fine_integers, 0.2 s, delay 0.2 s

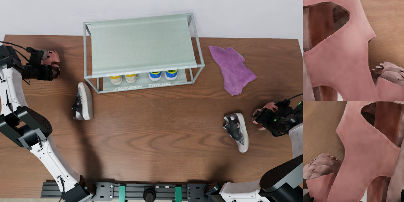R 308 -493 55, 33 -3 -94, -56 -81 -17, 59. L 522 479 55, 44 -25 -86, -19 -97 18, 61. Camera 150 6 848, 28 -1 -96, 2 -100 1
30803,-49280,5525,-28704,9458,-5098,5947,52187,47948,5528,28275,-2046,6901,6149

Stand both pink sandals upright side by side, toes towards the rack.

30865,-49806,7987,-28791,9545,-5728,4596,52309,48109,6978,28276,-1938,7043,4556
